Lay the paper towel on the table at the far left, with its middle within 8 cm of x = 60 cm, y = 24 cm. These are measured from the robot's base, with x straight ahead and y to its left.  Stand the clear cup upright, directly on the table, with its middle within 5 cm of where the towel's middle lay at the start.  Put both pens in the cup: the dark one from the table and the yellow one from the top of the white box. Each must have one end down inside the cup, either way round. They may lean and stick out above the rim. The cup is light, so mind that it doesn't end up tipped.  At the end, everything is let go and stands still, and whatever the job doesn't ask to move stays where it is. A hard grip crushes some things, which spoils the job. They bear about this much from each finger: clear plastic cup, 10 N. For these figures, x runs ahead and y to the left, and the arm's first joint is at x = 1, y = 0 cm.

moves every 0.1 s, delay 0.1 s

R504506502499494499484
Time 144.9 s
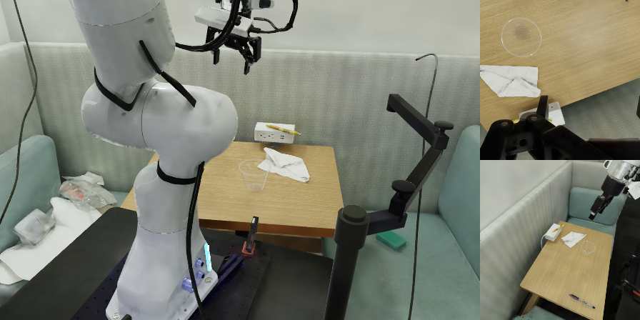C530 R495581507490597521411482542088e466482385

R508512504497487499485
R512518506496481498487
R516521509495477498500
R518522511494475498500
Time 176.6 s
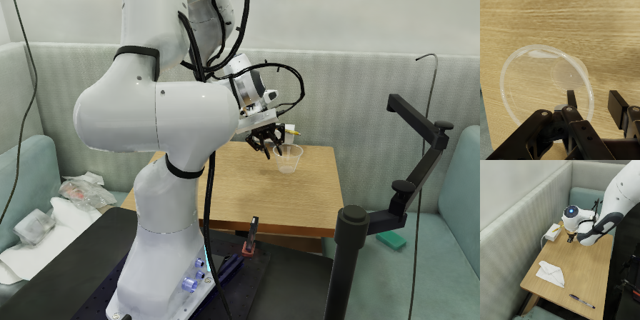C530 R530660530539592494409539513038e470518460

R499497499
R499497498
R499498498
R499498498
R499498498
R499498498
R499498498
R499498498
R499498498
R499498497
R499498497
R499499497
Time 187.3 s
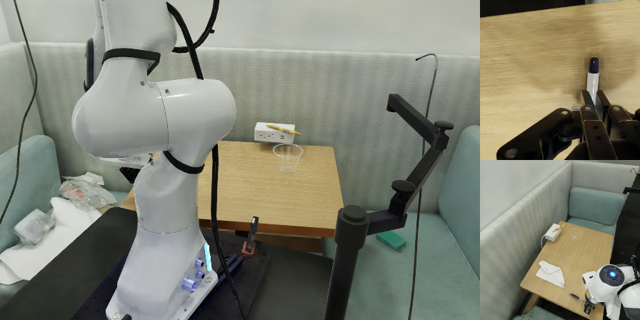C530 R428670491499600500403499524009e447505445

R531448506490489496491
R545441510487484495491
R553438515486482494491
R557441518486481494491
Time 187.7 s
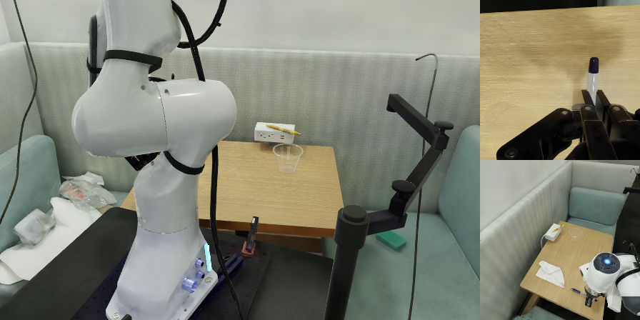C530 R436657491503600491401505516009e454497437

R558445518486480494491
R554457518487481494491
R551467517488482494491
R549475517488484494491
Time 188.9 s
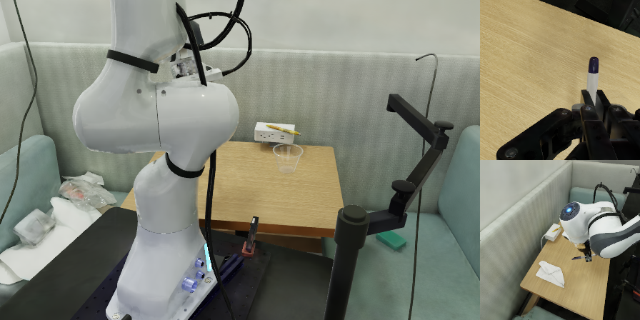C530 R480630500527589463406515468009e465493433

R544505521491488495491
R551503523490487495491
R556502524489487494491
R558502524488486494491
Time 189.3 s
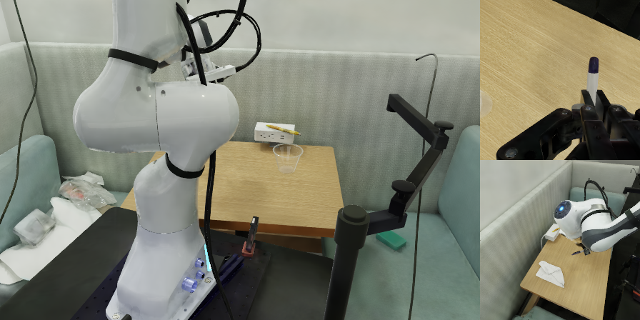C530 R489629503533585459410515459009e466495437

R558503525488486494491
R542505521491489495491
R542505521491490495491
R545504521491489495491
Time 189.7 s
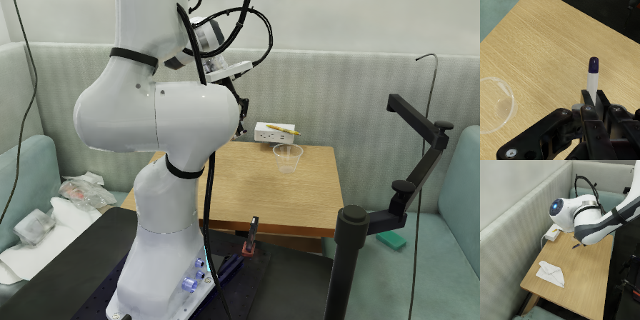C530 R503628506540580455416514448009e468499443

R550503522490487495491
R542503519492490496491
R539504518492491496491
R535504517492491496491
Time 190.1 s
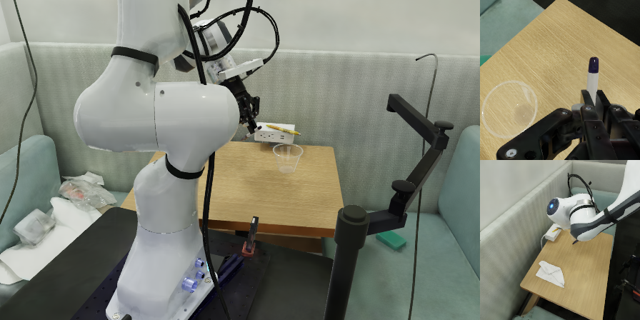C530 R513627509547575454421512440009e469502447

R533504517493491496491
R531504516494492496491
R528505514494494497491
R525505513495495497491
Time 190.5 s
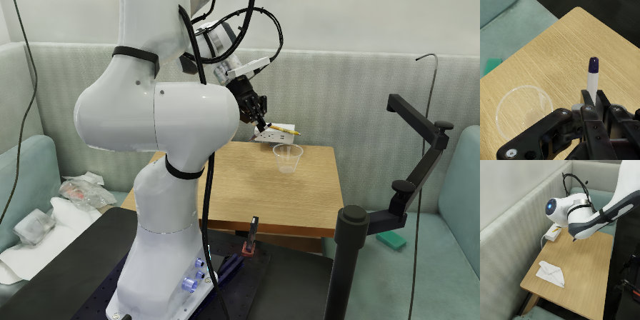C530 R520627511551572453425510434009e469505449

R522505512496495497491
R520505512496495497491
R519505511496495497491
R519504511496495497491
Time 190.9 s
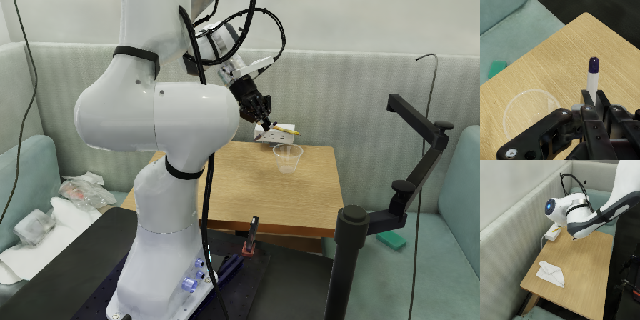C530 R524627512553570453427509432009e470506451

R519505510496496498491
R517505510497496498491
R515505509497497498491
R513505508498497498491
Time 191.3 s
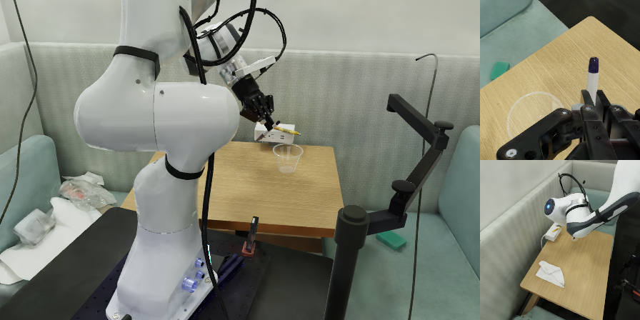C530 R526627513555569452429508430009e470507451

R511505508498498498491
R511506508498498498491
R511506508498498498491
R509506507
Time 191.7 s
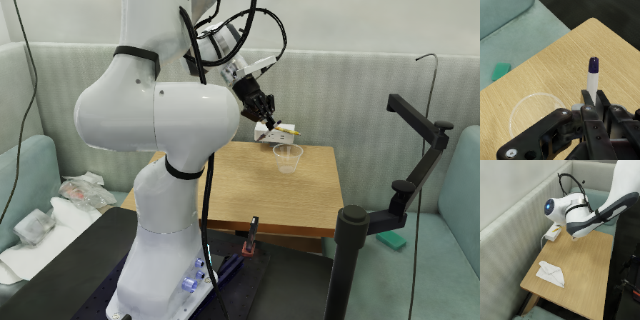C530 R527627514555568452429509430009e470508452

R505505505
R502503503
R499500502
R498498501
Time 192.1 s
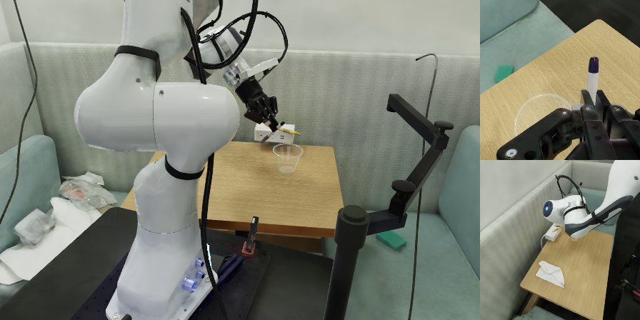C530 R529629515557567452430508429009e471510454

R498498500
R499498499
R499499498
R499499497
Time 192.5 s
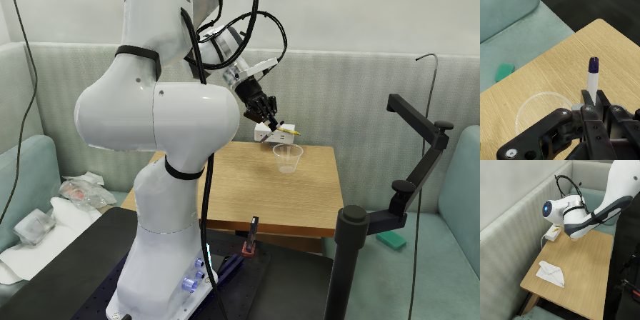C530 R529628516557567452430508429009e471510454

R499499498
R499499498
R499499498
R499499498
R499499498
R499499498
R499499497
R499499498
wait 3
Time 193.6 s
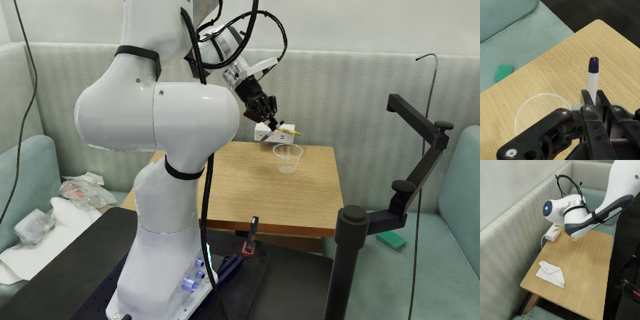C530 R529628515557567452430508429009e471510454

R513500504498497499491
R526499507495494498491
R539498512492491497491
R548499516491489496491
